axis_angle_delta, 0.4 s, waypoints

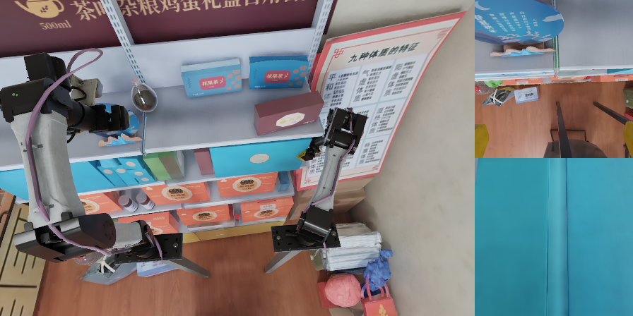R 398 -319 131, -4 80 -59, -100 -3 2, 73. L 274 299 556, 44 0 -90, 4 -100 2, 94. Camera -141 -37 1093, 47 -2 -88, -7 -100 -2

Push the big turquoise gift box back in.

right position: 0.6 0.3 0.0; rotation: -0.89 -0.13 -0.43 0.5; gripper: 3.3
left position: 0.1 -0.1 0.0; rotation: -0.22 0.11 -0.97 0.7; gripper: 9.4
